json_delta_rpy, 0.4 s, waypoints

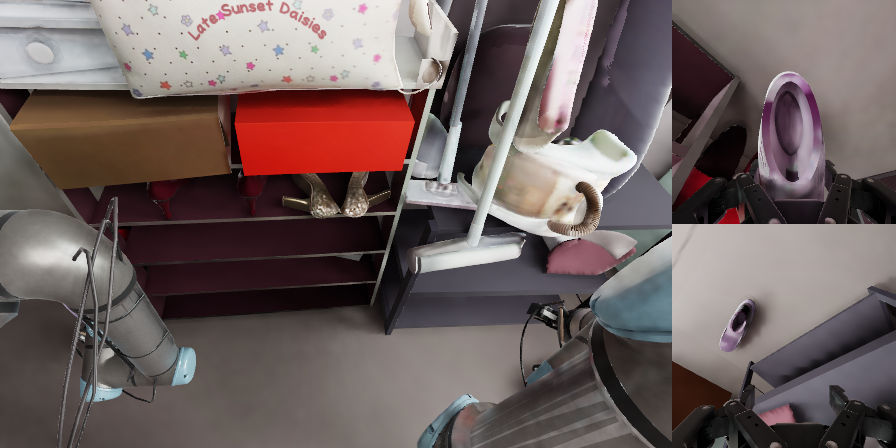R 347 -551 427, 40 -32 -86, 63 78 0, 87. L 566 542 175, 42 48 -77, -77 64 -1, 72. Camera 87 0 1134, 62 -11 -77, -10 -99 6

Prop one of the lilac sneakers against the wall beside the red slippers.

{"right": {"position": {"x": -18.4, "y": -63.6, "z": -136.7}, "rotation": {"roll": -4.3, "pitch": -5.2, "yaw": -15.7}}, "left": {"position": {"x": 54.6, "y": 152.7, "z": 0.3}, "rotation": {"roll": 8.7, "pitch": -6.9, "yaw": -26.2}, "grip": 0.36}}
